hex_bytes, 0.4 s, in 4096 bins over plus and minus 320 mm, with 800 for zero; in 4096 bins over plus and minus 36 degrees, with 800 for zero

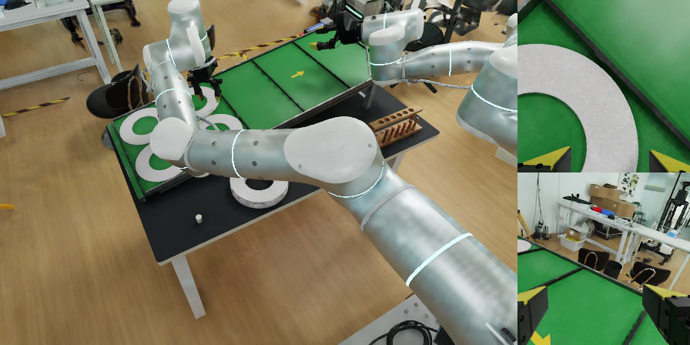R 217 692 1293, -86 34 37, 33 -17 93, 85. L -197 836 1105, 11 99 6, 96 -9 -27, 59. Camera 958, -1 76 65, 100 1 0

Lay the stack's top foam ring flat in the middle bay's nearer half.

8008008008008008000007CD80B8008157FB8084E3
